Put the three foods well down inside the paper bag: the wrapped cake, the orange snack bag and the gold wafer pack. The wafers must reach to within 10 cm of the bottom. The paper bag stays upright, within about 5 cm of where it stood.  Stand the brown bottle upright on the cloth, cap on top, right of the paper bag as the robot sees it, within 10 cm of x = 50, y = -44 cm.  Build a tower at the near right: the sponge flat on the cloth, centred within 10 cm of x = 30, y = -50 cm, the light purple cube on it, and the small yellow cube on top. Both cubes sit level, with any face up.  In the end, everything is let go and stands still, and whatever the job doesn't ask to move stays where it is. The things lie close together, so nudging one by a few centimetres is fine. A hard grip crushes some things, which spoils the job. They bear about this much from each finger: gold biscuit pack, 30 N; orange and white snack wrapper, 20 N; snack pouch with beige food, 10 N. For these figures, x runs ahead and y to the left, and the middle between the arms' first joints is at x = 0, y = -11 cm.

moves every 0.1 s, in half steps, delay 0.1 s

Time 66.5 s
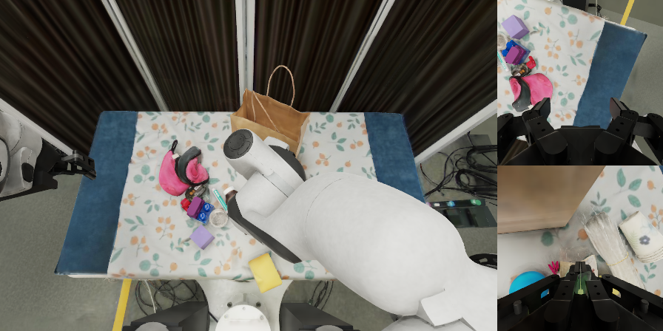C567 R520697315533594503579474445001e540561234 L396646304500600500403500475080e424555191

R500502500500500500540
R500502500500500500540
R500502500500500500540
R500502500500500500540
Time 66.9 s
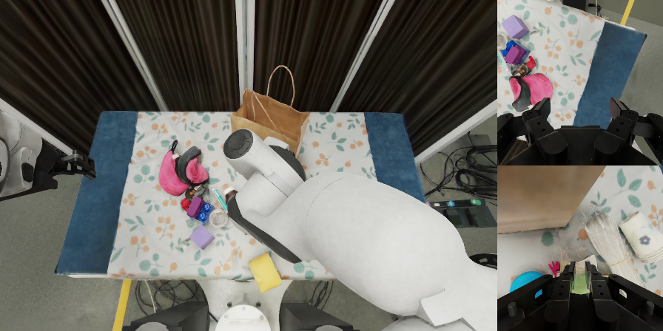C567 R520697315533594503579474445021e540561234 L396646304500600500403500475080e424555191

R500502500500500500540
R500502500500500500540
R500502500500500500530
R502502501500500500519
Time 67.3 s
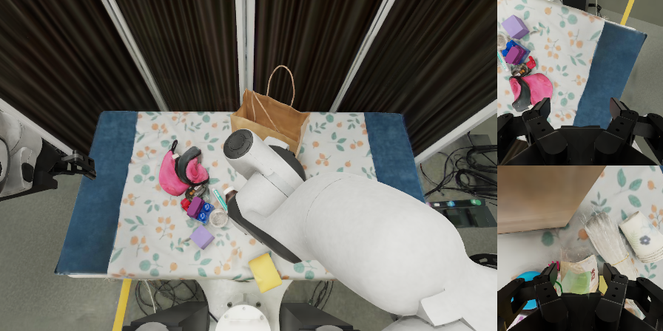C567 R520697315533594503579474445068e540561234 L396646304500600500403500475080e424555191

R502502501500500500506
hold
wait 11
R497512490497498512500
R498524480497496523500
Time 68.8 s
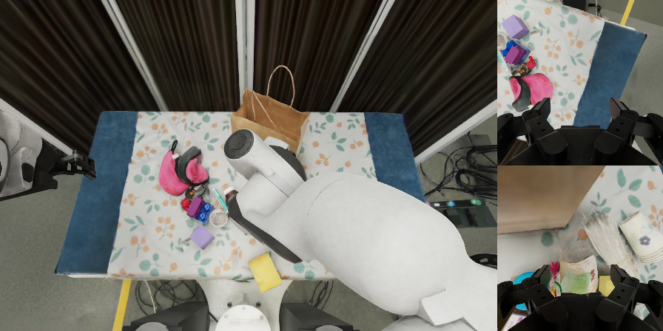C567 R520697315532595503579475445081e541561234 L396646304500600500403500475080e424555191

R499536476494496534500
R501540470491496542500
R501540477493498534500
R500540485495500522500
